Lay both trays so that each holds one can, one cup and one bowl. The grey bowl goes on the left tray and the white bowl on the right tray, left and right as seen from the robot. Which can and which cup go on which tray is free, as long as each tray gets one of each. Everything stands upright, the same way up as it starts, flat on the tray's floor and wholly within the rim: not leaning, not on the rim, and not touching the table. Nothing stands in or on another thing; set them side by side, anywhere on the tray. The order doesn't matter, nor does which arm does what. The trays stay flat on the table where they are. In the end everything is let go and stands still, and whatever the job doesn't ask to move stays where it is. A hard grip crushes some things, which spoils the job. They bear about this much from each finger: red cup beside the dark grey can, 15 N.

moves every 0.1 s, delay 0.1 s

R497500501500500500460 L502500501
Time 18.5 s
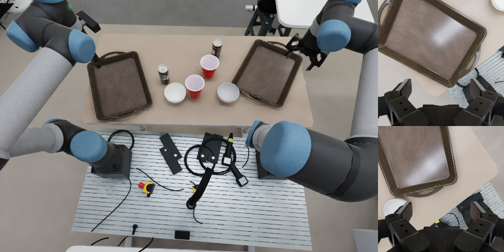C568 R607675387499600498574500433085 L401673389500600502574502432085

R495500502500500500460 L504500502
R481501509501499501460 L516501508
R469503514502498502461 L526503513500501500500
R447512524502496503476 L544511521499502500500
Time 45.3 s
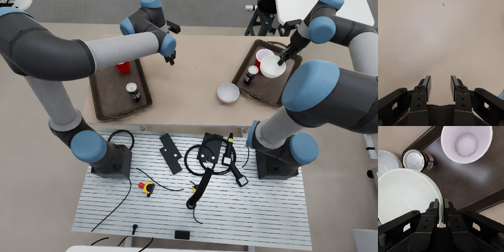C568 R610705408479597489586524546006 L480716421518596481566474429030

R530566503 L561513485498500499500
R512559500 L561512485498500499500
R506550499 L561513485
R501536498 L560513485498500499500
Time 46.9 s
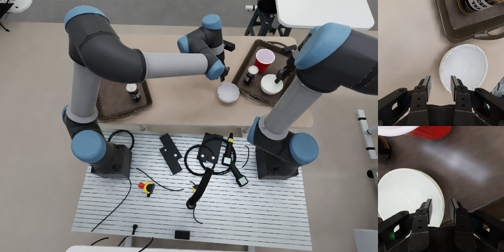C568 R618737409479597489586524546030 L538725404522594476564467431030

L501504499
L500504499
L500503500
hold
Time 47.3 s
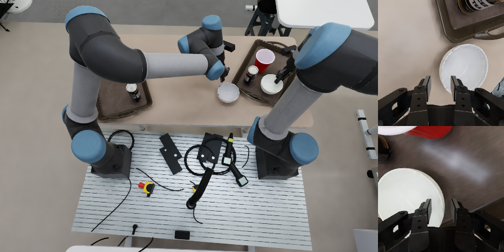C568 R618737409479597489586524546030 L538726404522594476564467431030

hold
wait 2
R500498500 L501505498
R501495500 L502509497
R503482502 L505518494
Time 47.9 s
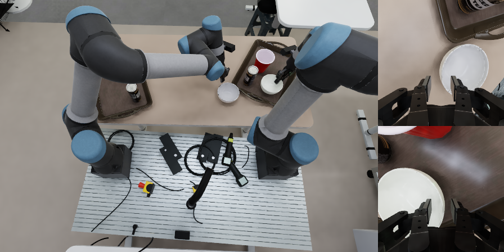C568 R618737409479597489586524546030 L538727404522594476564467431030

R506470504 L506523493
R507454505 L507527492
R507446505 L506526493
R505449504500500500540 L504521495
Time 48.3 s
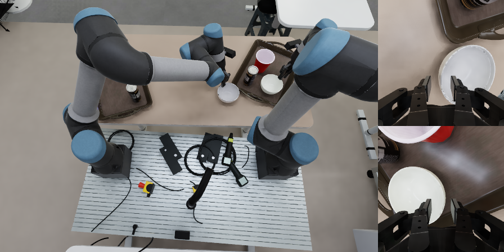C568 R620723410478597488586525546030 L541736401522594476564467431030

R504457503500500500540 L503516496
R502474501500500500540 L502510497
R502484501501500499540 L501507497
R501494501500500499530 L500503498500499501470
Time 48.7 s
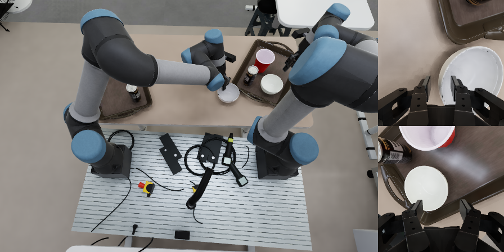C568 R621712410478597488586525546067 L542740400522594476564467431030

R501496501500500500518 L500501499500499501470
R500498501500500500506 L500500500500500501471
L500499500501500500487
L500495500501500500493
